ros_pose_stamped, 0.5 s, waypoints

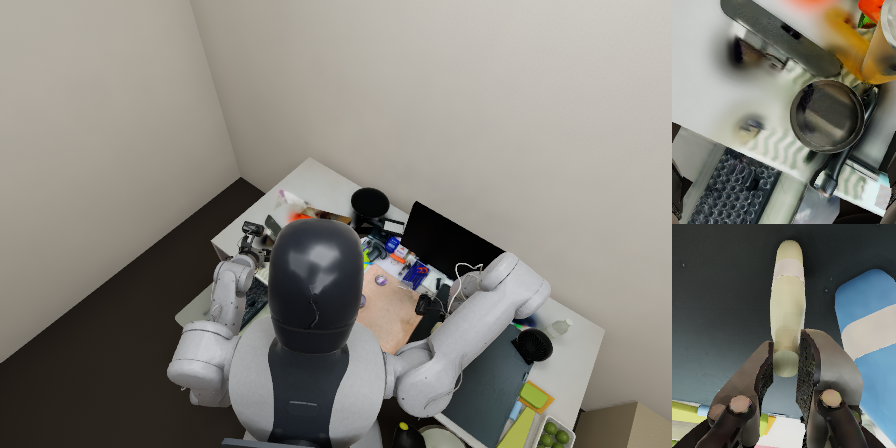R 270 -433 136, -1 0 -100, 95 -33 -1, 14. L 459 241 231, 80 -12 -58, -16 -99 -2, 121. Camera -171 -49 1332, 57 3 -82, 9 -100 3
right_pose: {position: {x: 0.2699, y: -0.4328, z: 0.1362}, orientation: {x: -0.815, y: -0.580, z: 0.003, w: 0.001}}
right_gripper: {position: 0.0140}
left_pose: {position: {x: 0.4590, y: 0.2411, z: 0.2311}, orientation: {x: 0.887, y: -0.076, z: 0.455, w: 0.029}}
left_gripper: {position: 0.1206}

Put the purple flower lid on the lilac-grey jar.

right_pose: {position: {x: 0.2673, y: -0.4329, z: 0.1355}, orientation: {x: -0.815, y: -0.579, z: 0.004, w: 0.006}}
right_gripper: {position: 0.0350}
